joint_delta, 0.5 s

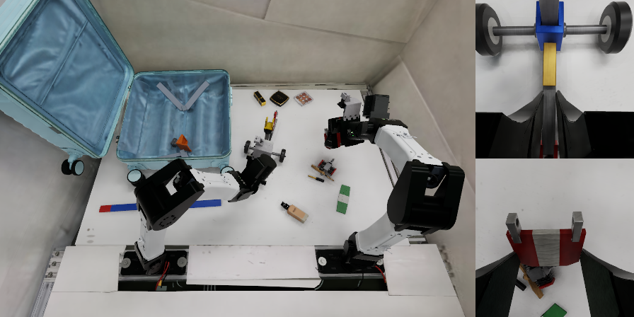R joints -8 94 67 -28 -21 -15, 395 -311 103, 57 27 -77, 28 -95 -12, 69. L joints -56 112 58 16 -30 -22, 326 -37 27, 80 -28 -54, -33 -94 0, 14. Camera -115 39 850, 51 0 -86, -1 -100 -1

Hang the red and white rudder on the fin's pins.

R523614553707372322459 L500499500500500501486
